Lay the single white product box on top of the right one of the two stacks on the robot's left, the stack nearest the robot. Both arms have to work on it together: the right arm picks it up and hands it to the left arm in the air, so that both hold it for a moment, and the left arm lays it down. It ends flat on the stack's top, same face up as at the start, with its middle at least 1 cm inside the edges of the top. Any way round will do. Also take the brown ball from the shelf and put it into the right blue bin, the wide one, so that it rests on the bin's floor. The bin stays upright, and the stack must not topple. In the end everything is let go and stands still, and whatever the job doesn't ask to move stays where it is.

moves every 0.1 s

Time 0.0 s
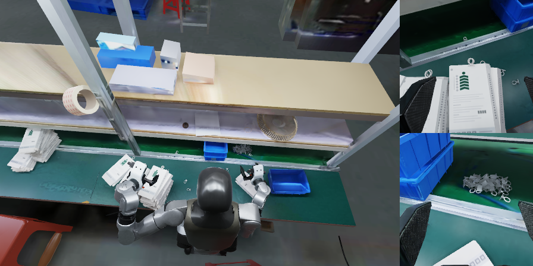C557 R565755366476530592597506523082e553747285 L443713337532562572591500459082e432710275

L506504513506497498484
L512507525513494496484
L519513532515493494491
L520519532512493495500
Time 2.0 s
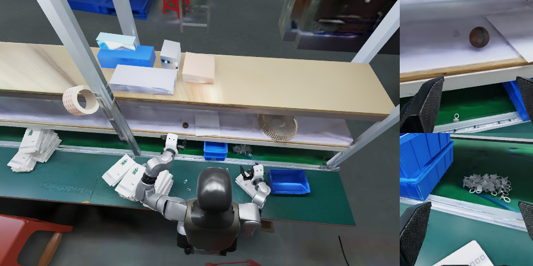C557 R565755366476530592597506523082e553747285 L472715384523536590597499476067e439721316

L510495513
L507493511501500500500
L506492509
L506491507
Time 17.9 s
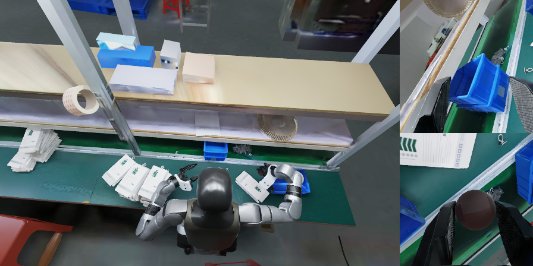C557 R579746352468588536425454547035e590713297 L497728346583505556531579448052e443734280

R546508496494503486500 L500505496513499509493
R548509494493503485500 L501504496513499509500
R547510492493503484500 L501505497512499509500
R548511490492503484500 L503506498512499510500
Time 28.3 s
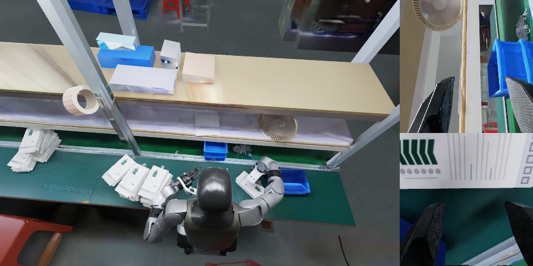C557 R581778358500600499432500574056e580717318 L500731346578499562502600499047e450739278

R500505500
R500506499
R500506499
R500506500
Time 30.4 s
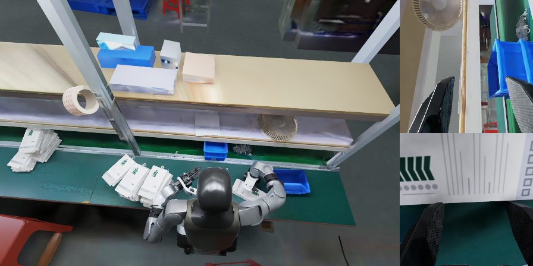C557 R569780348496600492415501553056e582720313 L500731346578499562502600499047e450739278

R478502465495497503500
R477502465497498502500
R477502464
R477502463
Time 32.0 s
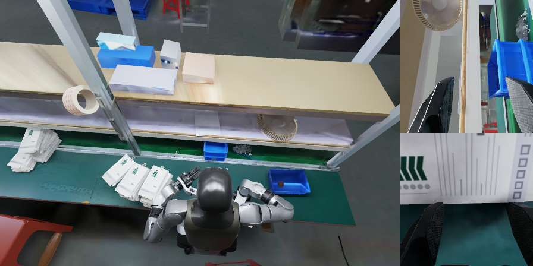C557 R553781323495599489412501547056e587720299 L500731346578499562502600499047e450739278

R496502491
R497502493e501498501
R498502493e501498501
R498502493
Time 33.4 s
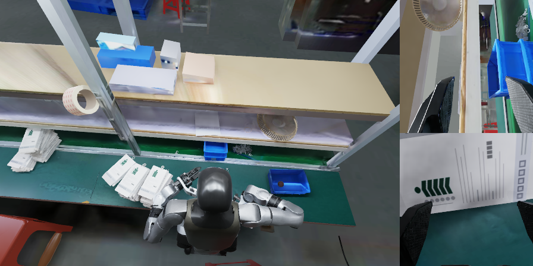C557 R555774315489599495418494557081e591708291 L500731346578499562502600499047e450739278

R500492496518514508500
R500491496518515508500
R500491497519515509500
R501491497519515509500
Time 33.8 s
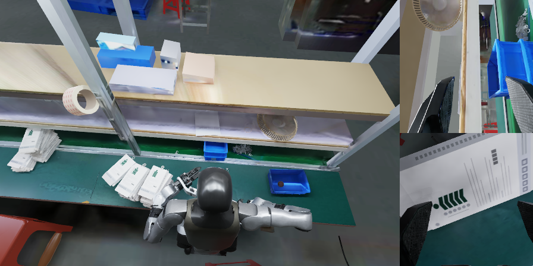C557 R557772310483598514431478570081e592695286 L500731346578499562502600499047e450739278

R501491497519515508500
R502492495518515508500
R503492492517515508500
R504493489515515508500
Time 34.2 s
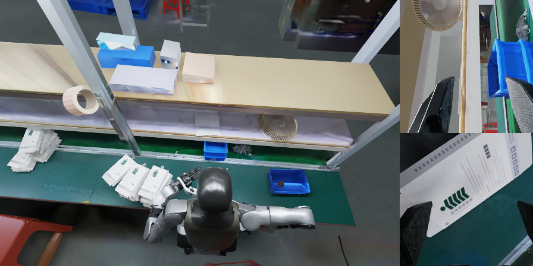C557 R558770307480591537448458574081e591691285 L500731346578499562502600499047e450739278

R505493487515515507500
R506495484514515507500
R506495482513515507500
R506495481513514507500
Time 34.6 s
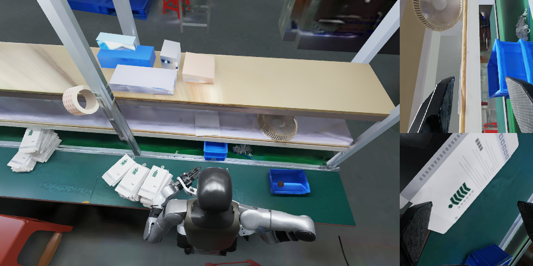C557 R560768303481580557466440573081e590693277 L500731346578499562502600499047e450739278

R506495481511513506500
R505497481508512505500
R504498483506510505500
R502499486503506504500
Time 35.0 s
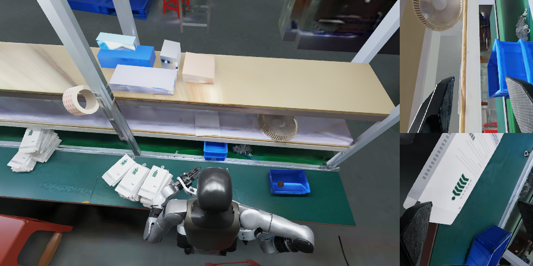C557 R562766300486570570479429567081e588695269 L500731346578499562502600499047e450739278

R501500486501505504500
R501499485502506504500
R501499483503508504500e493500483
R501499483503508504500
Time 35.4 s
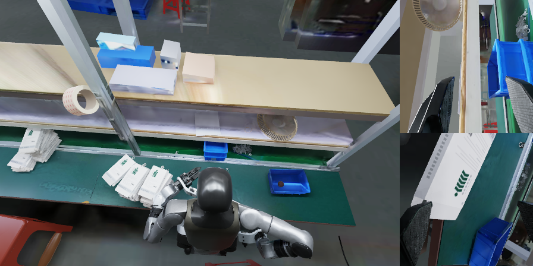C557 R562766297489565575486424564081e587696266 L500731346578499562502600499047e450739278

R500499486501505503500
R499500490500502502500
R498501491
R498501491497501501500
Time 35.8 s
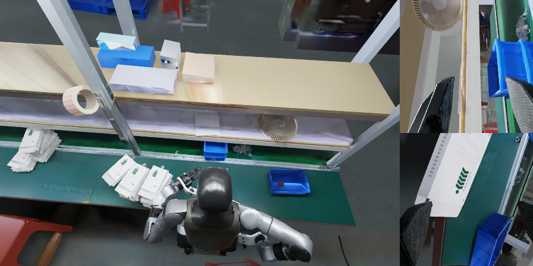C557 R563765296490563577489422562081e586696264 L500731346578499562502600499047e450739278

R498501492497501501500
R498501492497501501500
R498500493
R498500495
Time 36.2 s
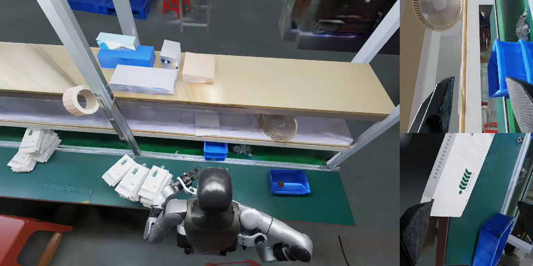C557 R562766295490564576490423563081e585696263 L500731346578499562502600499047e450739278

R499500497
hold
hold
hold
R499513498507500502500
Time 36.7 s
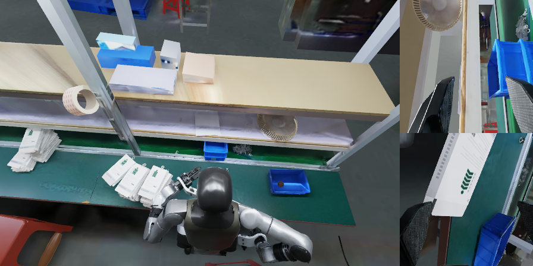C557 R562766294490564577491423563081e585698263 L500731346578499562502600499047e450739278

R498526495514500503500
R498535492517500503500
R498532489515498502500
R499523490511498502500
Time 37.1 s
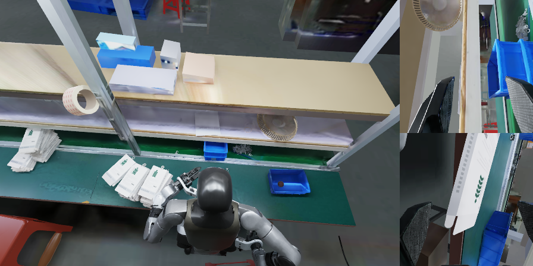C557 R561776294491546588495411546081e578711256 L500731346578499562502600499047e450739278

R499515495512497502500
R500509501515498502500
R499507506517498502462
R500504506515498502462
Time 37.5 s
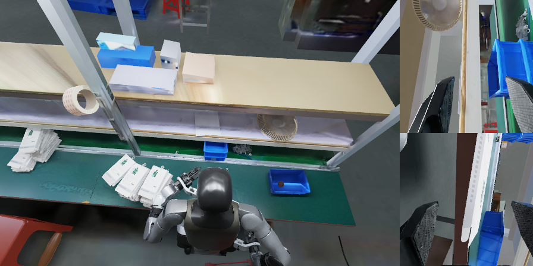C557 R560780296489528595497404527060e573721257 L500731346578499562502600499047e450739278

R500503505512498501475
R501502504509499501493
R500502505508499501500
R501501506508499501500e489512502
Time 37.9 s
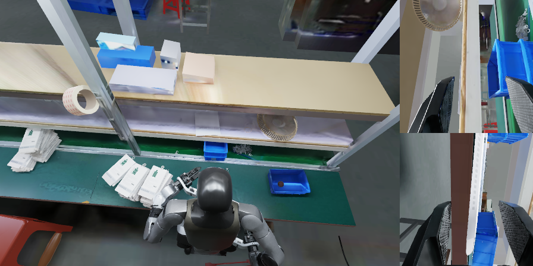C557 R560780298488515598499401515044e570727259 L500731346578499562502600499047e450739278

R500501506509499501500e488513502
R502501506507499500500
R503501503504499498460
R503500501501499498460
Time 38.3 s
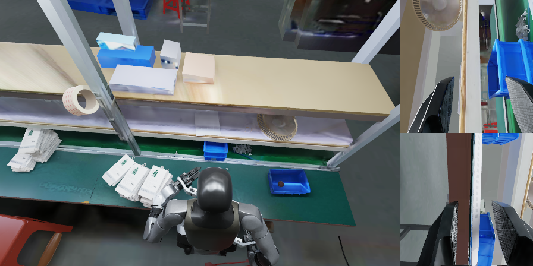C557 R559780300488508599500400508021e567731260 L500731346578499562502600499047e450739278

R502500500500499499469
R503500500500499499489
R503504499498500498494
R503504500498500498494
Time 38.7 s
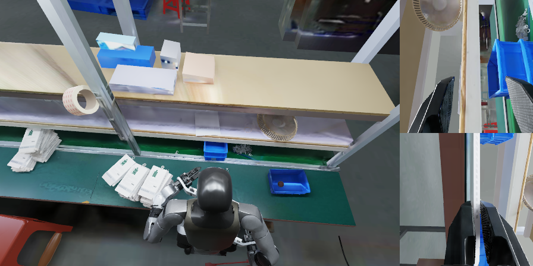C557 R559779300487505599501400505006e567731260 L500731346578499562502600499047e450739278

R503503500498500498494
R502503499
R502503499
R501503499
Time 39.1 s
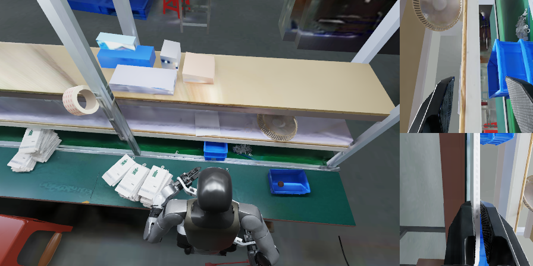C557 R559779300487505599501400505006e568729259 L500731346578499562502600499047e450739278

R501502499
R501502499
R501502499
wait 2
R499482506
R498462513499499499494
R491453529502492500494
R482452545507486504494
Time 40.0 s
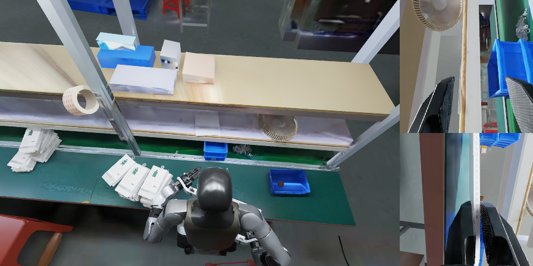C557 R560772304482515597495401514006e575720257 L500731346578499562502600499047e450739278

R475453554509481506494
R474455553508480506494
R473456554508480506494
R473456553507480507494e518488528
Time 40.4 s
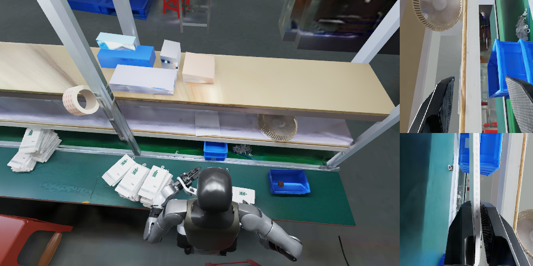C557 R554761322459512590493401510007e585713266 L500731346578499562502600499047e450739278

R474456552506481507494e516489531
R475455552506481508494
R475454552506480508494
R476454550505480508494
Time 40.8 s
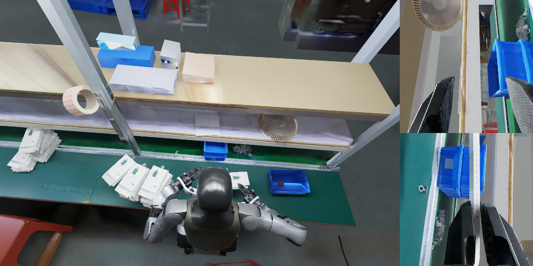C557 R548750339439510579493400507007e590710278 L500731346578499562502600499047e450739278

R476454549505480508494
R478456548504480507494
R478457547503480507494
R478458546502479507494
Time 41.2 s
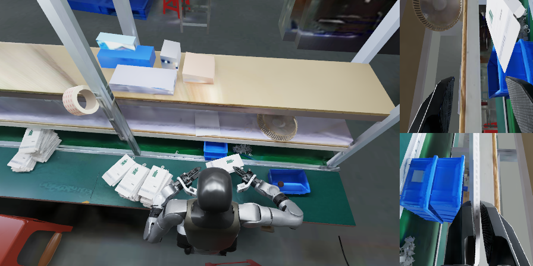C557 R541739358422507562494400503007e591712292 L500731346578499562502600499047e450739278

R486469528502486507494
R494479511501493506494
R499484500502498505494
R496478503505499506494
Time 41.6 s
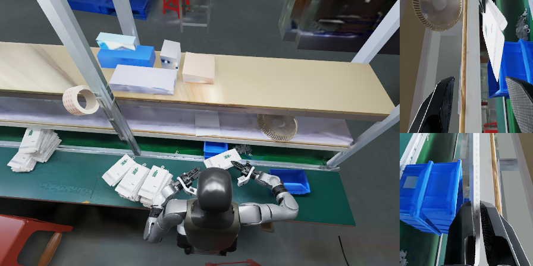C557 R540738362417509556494400508007e589714299 L500731346578499562502600499047e450739278

R496477504506499506494
R495476504507499506494
R496480503506499505494
R498487502504499503494
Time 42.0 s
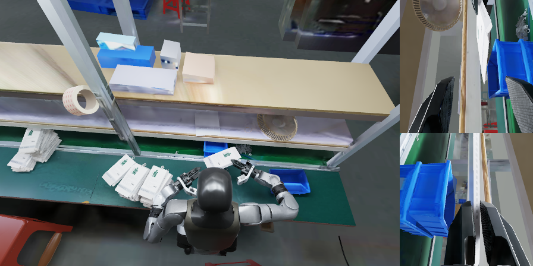C557 R539734363417504555498400503007e589714300 L500731346578499562502600499047e450739278

R500493502
R500497500
hold
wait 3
L512501508
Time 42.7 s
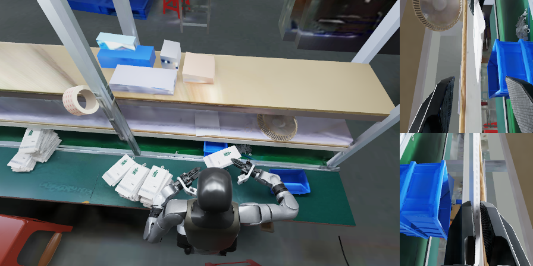C557 R539732363416502555499400502007e590714300 L501731346579499562502600500047e450740279

L521501515
L521503515
L518506512
L516506511
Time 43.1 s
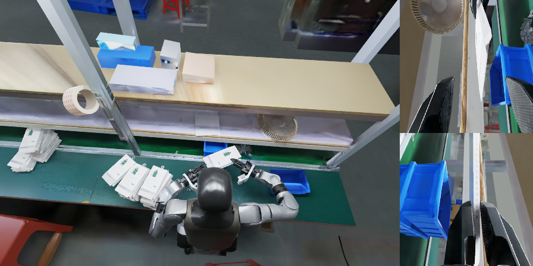C557 R539732363416502555499400502007e590714300 L508731351579498562503600500047e454743284

L515504512
L511504508
L509503506
L508502506
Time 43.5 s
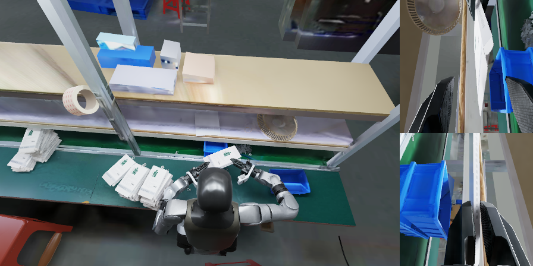C557 R539732363416502555499400502007e590714300 L511731354579499562502600500047e457745288

L508501506
L507502505
L507502505
L507501505
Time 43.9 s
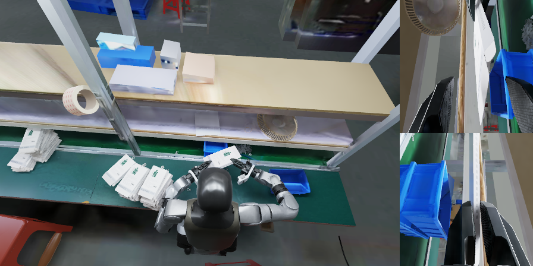C557 R539732363416502555499400502007e590714300 L514732355579499562502600499047e459746290

L507501505
L505501503
L503501502500501501460
L502500501500501501460
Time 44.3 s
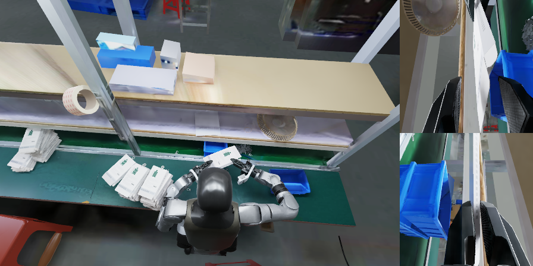C557 R539732363416502555499400502007e590714300 L515732356579499562501600499023e460746291

L502500500500500500468
L502499499500500500488
L502499499500500500495
L501499500500500500495
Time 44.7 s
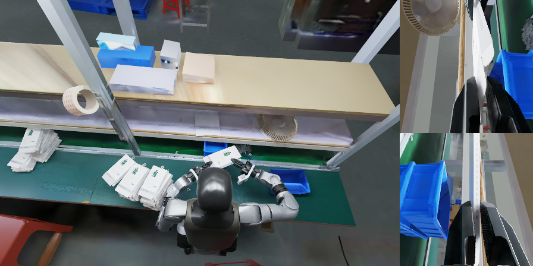C557 R539732363416501555499400502006e590714300 L515732356578499562502600499006e460746291

L501499500501500500495
hold
hold
hold
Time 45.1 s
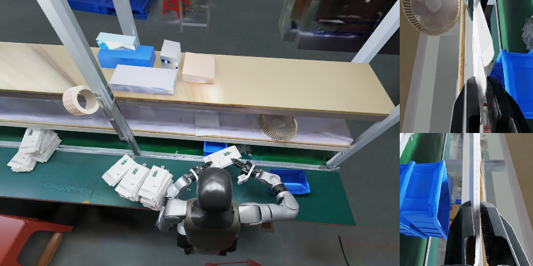C557 R539732363417501555499400502006e590714300 L515732357578499562502600499006e460746291

hold
R500500500500500500536
R500500500500500500536
R500498500501500501527
R500498500501500501508
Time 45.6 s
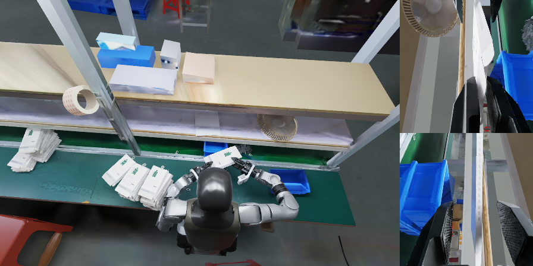C557 R539733363417503555498400502040e590714300 L515732356579499562501600499006e460747291

hold
hold
hold
R513500493
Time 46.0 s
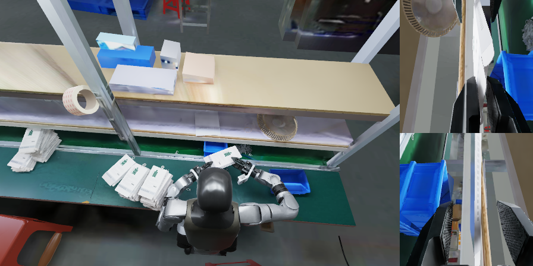C557 R539732363417502555499400501040e590713299 L515732356579499562501600500006e460746291

R526500485
R522500488
R519498490 L484499499499497500495
R519498490 L469497498499494500495
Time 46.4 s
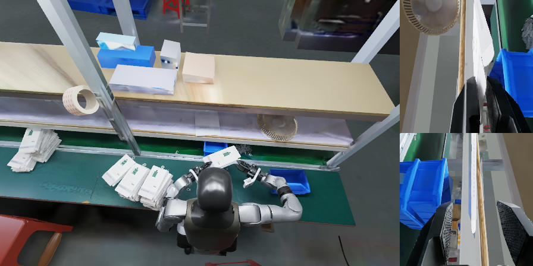C557 R546732358416501555499400501040e591710296 L512732356577500563501600499007e459746290

R525501487 L459495497500492500495
R517500492 L472493499501495499495
R509500496 L472493499501495500495
R504500499 L467494499501493500495
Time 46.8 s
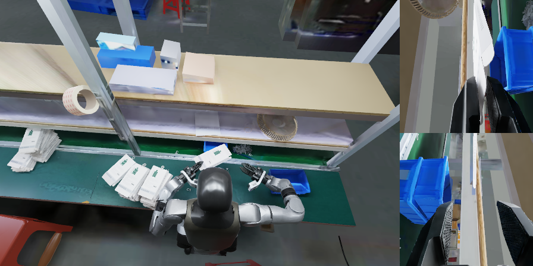C557 R551732355416501555500400501040e592707295 L502731356573500569501600499007e453743285

R503501500 L457495498500491500495
R502502500 L470494499501494500495
R502502501 L470494500501494500495
R502502500 L465495500500493500495
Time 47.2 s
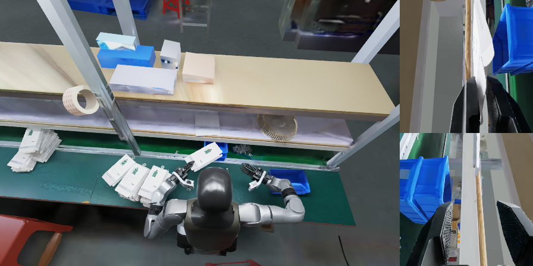C557 R551732355416501555499400501040e592707295 L491729355567499574502600500007e449739281

R502501500 L456496498500491500495
L468496499500493500495
L468496498500493500495
L464496496500492500495
